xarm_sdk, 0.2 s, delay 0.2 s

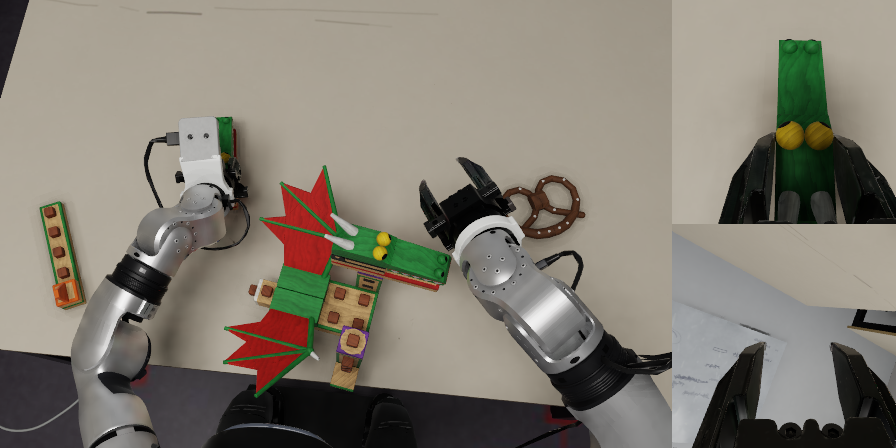R 362 -121 281, 78 29 -55, -53 77 -35, 40. L 439 167 72, 71 10 -70, 15 -99 2, 32. Camera 99 -30 919, 30 3 -95, 9 -100 0
right.set_servo_cartesian([362.4, -120.9, 281.0, -147.8, 49.5, -119.9])
right.set_gripper_position(413)
left.set_servo_cartesian([439.0, 166.6, 72.1, 178.4, -45.4, 10.0])
left.set_gripper_position(329)

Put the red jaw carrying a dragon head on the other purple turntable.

right.set_servo_cartesian([362.5, -121.0, 281.1, -147.8, 49.5, -119.9])
right.set_gripper_position(412)
left.set_servo_cartesian([431.7, 167.1, 102.6, 176.9, -46.8, 5.6])
left.set_gripper_position(2)
